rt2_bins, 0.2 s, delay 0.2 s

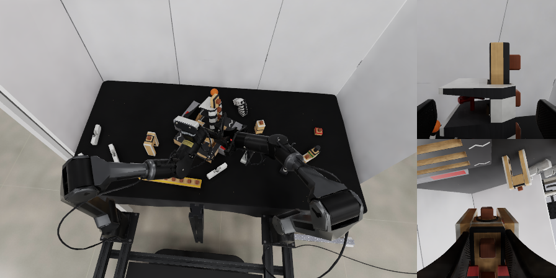R 274 -66 187, 39 81 -43, -85 50 17, 31. L 303 -30 295, 89 -44 11, -46 -87 20, 91. Camera -158 -24 922, 50 0 -87, 3 -100 2

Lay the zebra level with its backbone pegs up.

0 128 128 128 128 128 128 255 129 127 128 128 128 128 24
